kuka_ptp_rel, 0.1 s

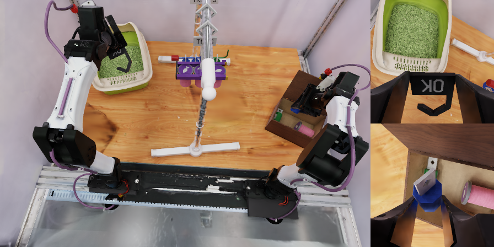R joints -30 82 60 -37 -22 -3, 312 -410 140, 60 10 -79, -25 -92 -30, 31. L joints -1 81 90 -40 -12 -25, 406 315 333, 84 19 -51, 36 -89 27, 68. Camera -193 27 921, 46 2 -89, 6 -100 1

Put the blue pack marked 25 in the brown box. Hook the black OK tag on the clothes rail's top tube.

R: PTP_REL {A1 0.01, A2 0.85, A3 -2.93, A4 3.74, A5 -0.07, A6 -0.05}
R: GRIP(15.8)
L: PTP_REL {A1 -3.06, A2 0.13, A3 2.08, A4 1.92, A5 -2.29, A6 -4.52}
L: GRIP(51.6)
